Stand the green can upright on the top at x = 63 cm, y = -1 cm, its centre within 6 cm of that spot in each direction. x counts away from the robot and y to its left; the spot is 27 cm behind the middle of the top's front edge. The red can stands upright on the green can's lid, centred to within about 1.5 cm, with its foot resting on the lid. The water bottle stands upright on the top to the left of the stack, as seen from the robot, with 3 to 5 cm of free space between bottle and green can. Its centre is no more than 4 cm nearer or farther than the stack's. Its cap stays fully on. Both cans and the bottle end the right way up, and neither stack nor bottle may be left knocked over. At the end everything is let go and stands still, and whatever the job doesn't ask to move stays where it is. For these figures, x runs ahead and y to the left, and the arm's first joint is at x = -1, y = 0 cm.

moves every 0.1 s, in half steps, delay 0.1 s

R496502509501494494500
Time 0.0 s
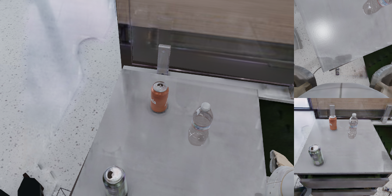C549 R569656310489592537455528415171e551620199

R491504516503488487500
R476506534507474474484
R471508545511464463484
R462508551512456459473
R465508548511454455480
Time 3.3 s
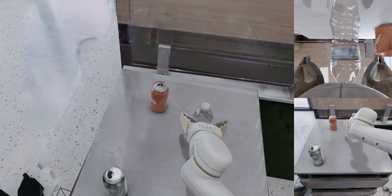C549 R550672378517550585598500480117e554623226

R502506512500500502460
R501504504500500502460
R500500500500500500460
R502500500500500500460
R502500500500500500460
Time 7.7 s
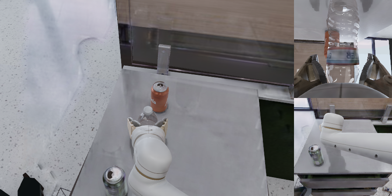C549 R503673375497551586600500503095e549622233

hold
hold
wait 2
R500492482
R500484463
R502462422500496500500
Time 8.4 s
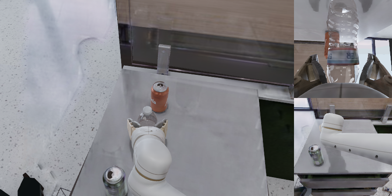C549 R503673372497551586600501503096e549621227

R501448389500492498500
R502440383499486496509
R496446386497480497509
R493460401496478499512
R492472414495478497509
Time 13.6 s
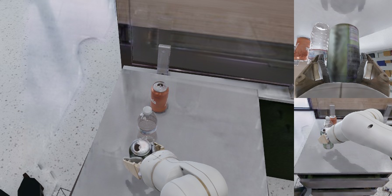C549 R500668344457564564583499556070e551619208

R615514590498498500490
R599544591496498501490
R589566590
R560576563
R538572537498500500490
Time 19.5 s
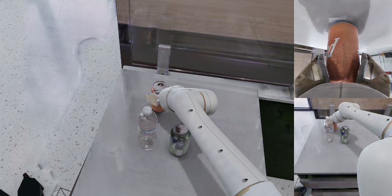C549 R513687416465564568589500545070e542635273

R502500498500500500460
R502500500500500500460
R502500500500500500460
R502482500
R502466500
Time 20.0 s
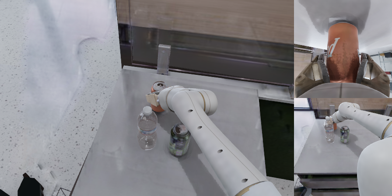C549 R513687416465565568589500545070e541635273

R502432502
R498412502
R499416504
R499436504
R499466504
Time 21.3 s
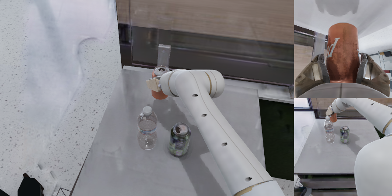C549 R513666415465565568589500545070e540633271

R523420434500502500490
R537418404502506500490
R544430388502506500490
R547450375
R548468371502504500490
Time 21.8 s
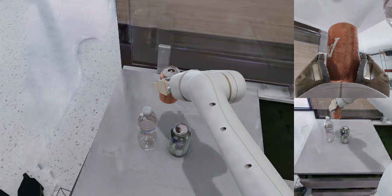C549 R520651395467565568590501543070e545625254

R544490382
R537500396
R525512433502502500490
R515516464
R503514485
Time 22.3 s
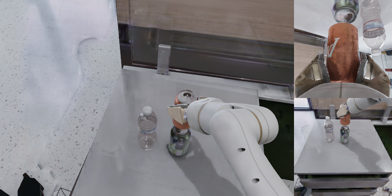C549 R529650371469565570591500541070e552621228

R503506495
hold
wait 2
R500512500
R500520500
R500522500
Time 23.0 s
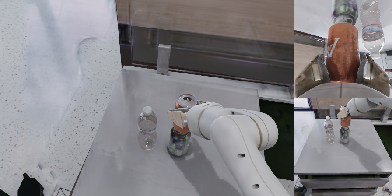C549 R529653370469564570591500541070e552620226

R502522500
R500518500
R500512500
R500508500498500500527
R502506500498500500527
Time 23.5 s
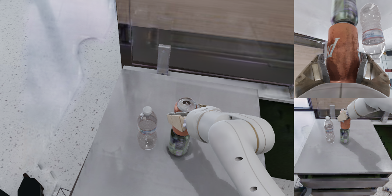C549 R529656370469565570591500541072e552620226

R502504500500500500521
hold
hold
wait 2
R505494487
R511488475
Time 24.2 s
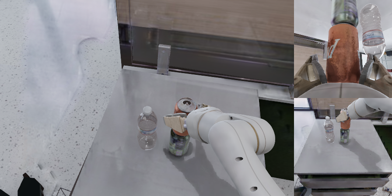C549 R529657370469565569591500541095e552620225

R532470446
R545458421
R572446415502502500519
R587444418502502500519
R586448433502504502511
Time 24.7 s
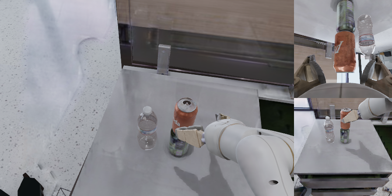C549 R542648351468565569591500542113e553620211

R574456443
R551472463
R534480476
R514488491
R507492496
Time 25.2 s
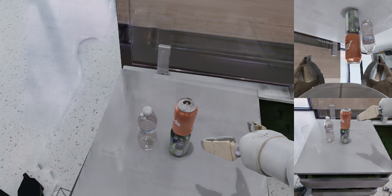C549 R553641342469565569591500541115e552619204

R504496499
R504496499
R504496499
R502496500
hold
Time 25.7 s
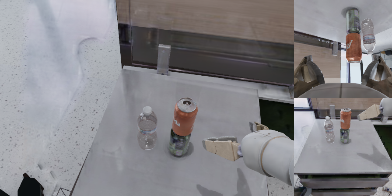C549 R553641342469565570591500541115e552619204

hold
hold
hold
hold
hold
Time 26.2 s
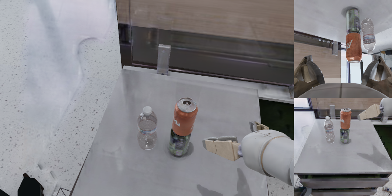C549 R553641342469565570591500541115e552619203

hold
hold
hold
hold
hold
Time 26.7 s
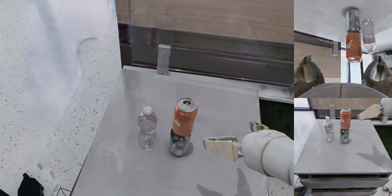C549 R553641342469564570591500540115e552619203

done
